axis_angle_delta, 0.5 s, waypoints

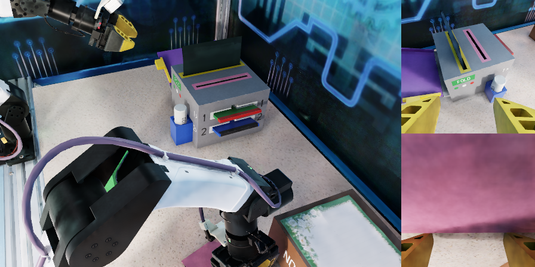R 382 -292 13, 6 -29 -96, 97 23 -1, 65. L 330 264 261, 84 -34 -43, -38 -93 0, 49. Camera 160 -514 658, 32 67 -67, 91 -41 3

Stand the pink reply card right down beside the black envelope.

right position: -1.1 4.9 0.0; rotation: 0.09 0.02 1.00 13.1; gripper: 6.5
left position: 0.0 0.0 -0.1; rotation: -0.04 -0.79 0.62 0.3; gripper: 5.0
